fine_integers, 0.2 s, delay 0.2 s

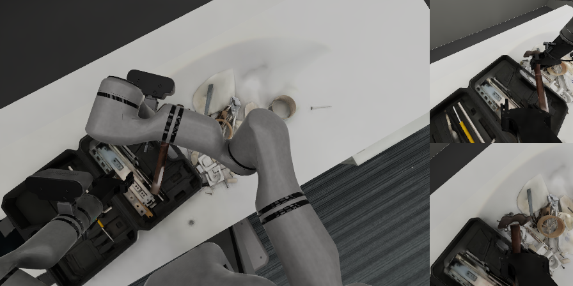R 376 -109 103, 0 0 -100, -66 -75 0, 27. L 329 57 137, 32 -23 -92, -57 -82 1, 48. Camera 246 -192 706, 6 -5 -100, -49 -87 1
37577,-10937,10336,29363,-11123,15,2651,32904,5730,13703,28237,-8836,5726,4817

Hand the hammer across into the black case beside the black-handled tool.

37534,-5973,10338,29228,-11569,169,0,32005,871,13716,26874,-10537,6523,5442
